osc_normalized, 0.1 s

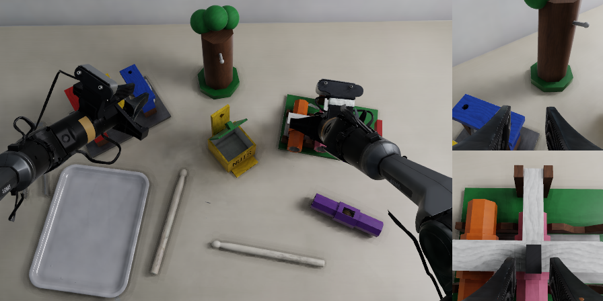R 405 -213 84, 54 -11 -83, -19 -98 0, 26. L 433 177 164, 74 -51 -44, -59 -81 -5, 27. Camera -2 1 856, 41 0 -91, 0 -100 0

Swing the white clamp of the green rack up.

[0.002, -0.001, -0.006, 0.000, 0.000, 0.000, 0.44, 0.000, 0.000, 0.000, 0.000, 0.000, 0.000, 0.41]
